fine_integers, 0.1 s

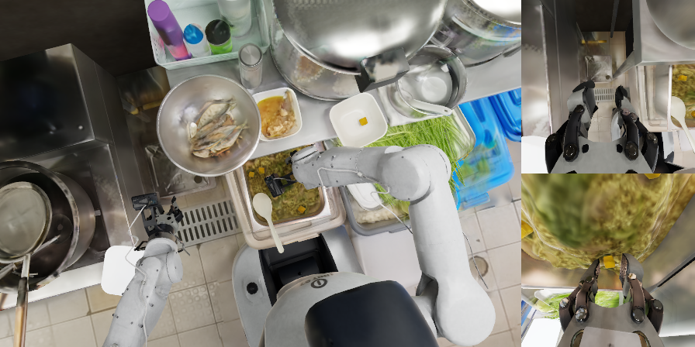R 393 -83 -87, 10 5 -99, 98 17 11, 35. L 400 328 47, 66 -10 -74, -9 -99 5, 32. Camera 344 61 1222, 5 -2 -100, -31 -95 0
39334,-8289,-8699,19843,23710,1618,3531,40015,32820,4666,28543,-1022,10932,3223

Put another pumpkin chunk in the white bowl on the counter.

39330,-8280,-8704,19833,23723,1601,3285,40031,32837,4674,28537,-1012,10927,3238
